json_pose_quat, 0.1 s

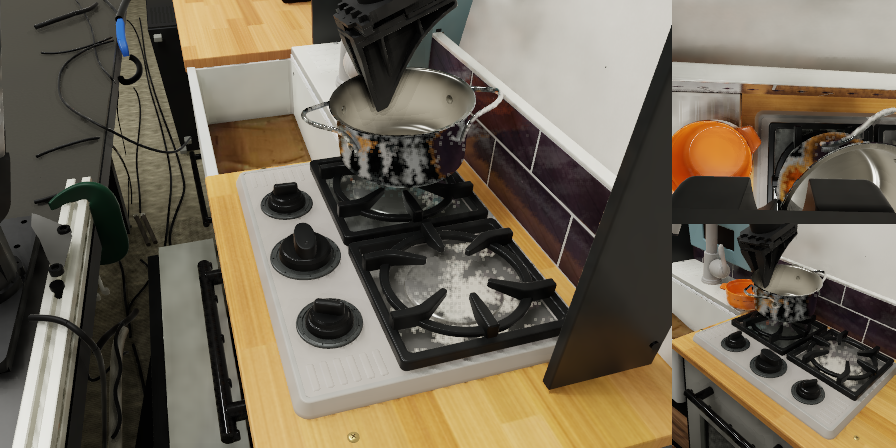R 380 67 90, 35 -10 -93, 4 -99 12, 7. Camera 210 -445 343, 19 77 -61, 97 -24 0
{"arm": {"position": [0.380, 0.067, 0.090], "rotation": [0.056, 0.982, 0.028, 0.178], "gripper": 0.007}}

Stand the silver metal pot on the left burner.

{"arm": {"position": [0.377, 0.066, 0.073], "rotation": [0.065, 0.984, 0.022, 0.162], "gripper": 0.040}}
